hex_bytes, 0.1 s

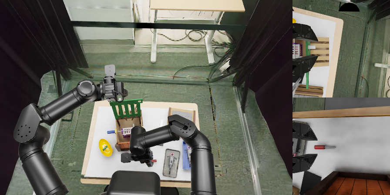R 26 1213 203, 24 97 1, -7 0 100, 36. L -152 915 498, -2 95 30, 100 -1 9, 39. Camera 1292, 0 88 47, 100 0 0

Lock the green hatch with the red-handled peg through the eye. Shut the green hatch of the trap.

8047F9801800800800AA78077FB7FA800800800A22
